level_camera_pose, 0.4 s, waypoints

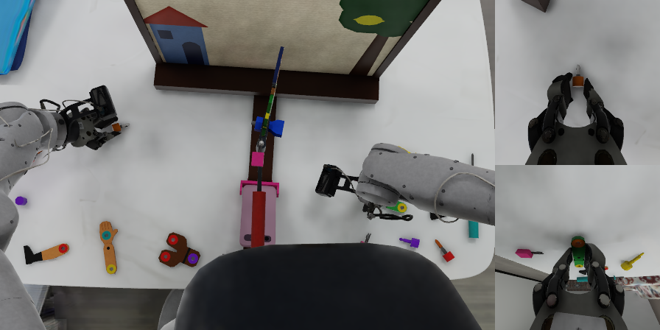R 290 1055 104, 16 98 -7, 35 1 94, 22. L -323 1055 268, 55 80 24, 39 1 -92, 19. Camera 1072, 0 99 17, 100 0 0
R573764276516598493535501594022 L419764317555580524539501408019

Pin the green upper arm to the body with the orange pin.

R559743288475597506532503595000 L419764317555580523539500408000
